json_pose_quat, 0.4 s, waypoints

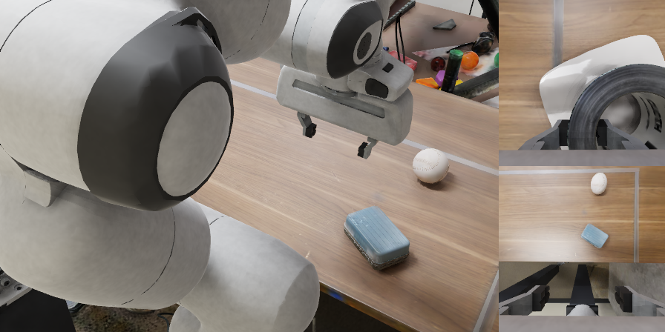R 324 -251 300, -2 0 -100, -1 -100 0, 78. L 517 455 63, -1 0 -100, 0 -100 0, 28. Camera -328 -514 829, 64 41 -64, 54 -84 0
{"right": {"position": [0.324, -0.251, 0.300], "rotation": [0.001, -1.000, 0.005, 0.011], "gripper": 0.078}, "left": {"position": [0.517, 0.455, 0.063], "rotation": [0.001, 1.000, 0.000, -0.007], "gripper": 0.028}}

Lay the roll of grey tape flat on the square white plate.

{"left": {"position": [0.519, 0.455, 0.055], "rotation": [-0.001, 1.000, 0.000, -0.002], "gripper": 0.000}}
